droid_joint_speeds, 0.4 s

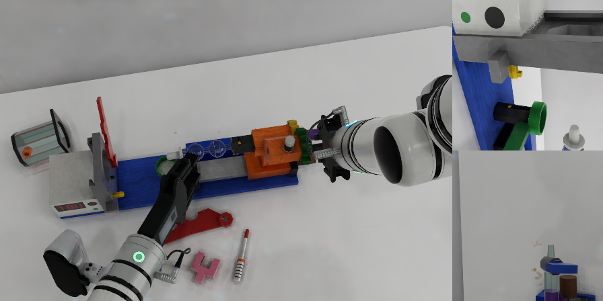R joints 120 93 -46 96 17 -14 95, 420 -135 140, 46 -1 -89, -89 -2 -46, 25. L joints 3 -116 -54 -75 177 10 -109, 423 60 117, 83 -49 -27, 29 -2 96, 33. Camera 110 55 785, 45 -7 -89, -15 -99 0

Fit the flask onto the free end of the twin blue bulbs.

[0.10, -0.08, 0.00, 0.14, 0.00, -0.01, 0.00, 0.59, 0.15, -0.02, -0.14, -1.02, -0.40, -1.63, 0.52, 0.64]
